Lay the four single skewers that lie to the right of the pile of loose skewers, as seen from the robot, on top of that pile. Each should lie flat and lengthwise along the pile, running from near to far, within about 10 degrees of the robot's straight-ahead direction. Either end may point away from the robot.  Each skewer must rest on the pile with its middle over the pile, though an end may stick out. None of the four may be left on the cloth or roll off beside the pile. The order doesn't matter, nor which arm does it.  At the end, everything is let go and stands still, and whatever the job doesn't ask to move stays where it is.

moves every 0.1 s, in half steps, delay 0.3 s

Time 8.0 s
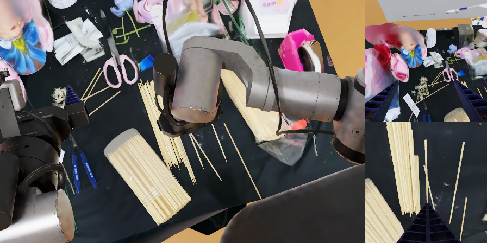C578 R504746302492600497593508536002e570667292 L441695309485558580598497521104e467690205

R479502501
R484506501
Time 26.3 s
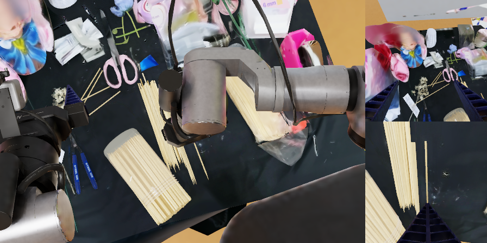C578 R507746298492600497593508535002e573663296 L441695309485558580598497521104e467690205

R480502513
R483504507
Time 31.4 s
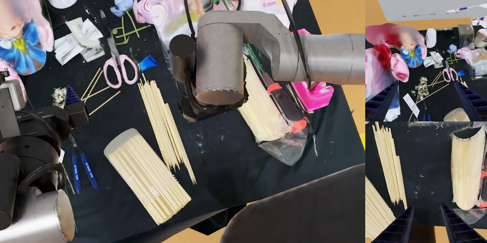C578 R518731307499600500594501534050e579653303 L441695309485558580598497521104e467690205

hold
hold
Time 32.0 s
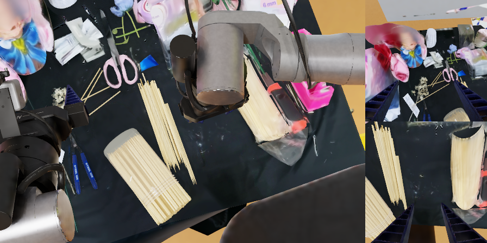C578 R518731307500600500594501534050e579653303 L441695309485558580598497521104e467690205

hold
hold
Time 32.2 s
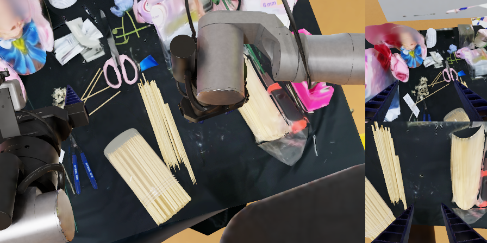C578 R518731307500600500594501534050e579653303 L441695309485558580598497521104e467690205

done
